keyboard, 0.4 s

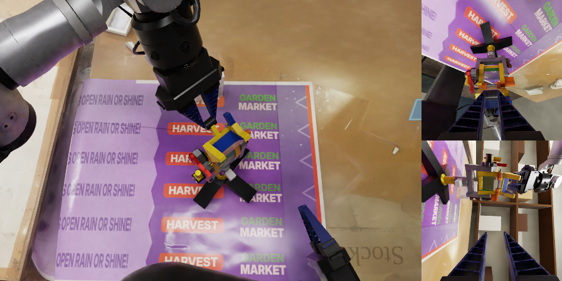R 178 669 101, -49 -6 87, -7 -99 -11, 32. L -8 595 260, 26 92 -31, 77 -1 64, 24. Camera 862, 0 94 34, 100 0 0

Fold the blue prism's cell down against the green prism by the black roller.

L> d19 r14 s24 x24
